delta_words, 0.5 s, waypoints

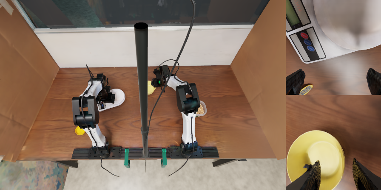R 82 886 701, -38 80 46, 91 25 33, 44. L -269 872 519, 1 100 5, 100 -1 -1, 90. Camera 959, -1 83 56, 100 1 0

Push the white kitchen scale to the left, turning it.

R right 0 tipaway 0 L right 21 down 25 near 13 tipnear 1 ccw 9 open 1
